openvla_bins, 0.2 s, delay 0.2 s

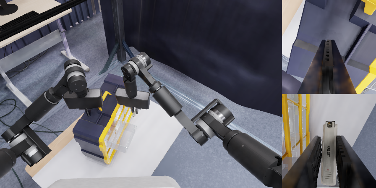R -28 78 945, 7 56 83, 97 16 -19, 15. L -235 84 888, -1 62 79, 100 -4 5, 0. Camera 1102, 2 -62 -78

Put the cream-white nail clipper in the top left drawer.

117 141 107 143 124 141 0 128 128 128 128 128 128 0
